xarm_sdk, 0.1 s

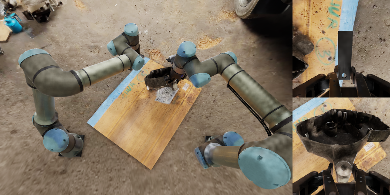R 335 -166 266, 4 2 -100, 36 -93 -1, 47. L 575 74 162, 10 -2 -99, 44 90 3, 31. Camera -142 3 1117, 41 -1 -91, 1 -100 1
right.set_servo_cartesian([334.7, -165.6, 266.4, -179.6, -2.5, 20.9])
right.set_gripper_position(458)
left.set_servo_cartesian([575.2, 74.3, 161.8, 178.5, 5.8, 153.9])
left.set_gripper_position(298)

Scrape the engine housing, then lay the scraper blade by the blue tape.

right.set_servo_cartesian([322.5, -169.8, 258.2, -179.5, -3.0, 20.9])
right.set_gripper_position(113)
left.set_servo_cartesian([578.7, 68.9, 154.1, 178.9, 4.3, 152.0])
left.set_gripper_position(5)
